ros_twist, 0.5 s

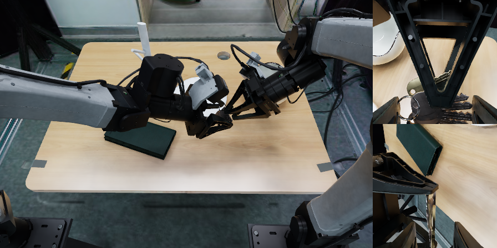R 259 -171 137, -15 76 -63, 12 -62 -78, 35. L 257 -146 132, 19 -89 -42, -97 -22 4, 63. Camera -60 -77 556, 56 3 -83, 3 -100 -2

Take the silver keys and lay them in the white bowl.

right_twist: {linear: {x: 0.000, y: 0.000, z: 0.000}, angular: {x: 0.00, y: 0.00, z: 0.00}}
right_gripper: {position: 0.034}
left_twist: {linear: {x: 0.000, y: -0.001, z: -0.004}, angular: {x: 0.01, y: 0.01, z: 0.00}}
left_gripper: {position: 0.060}
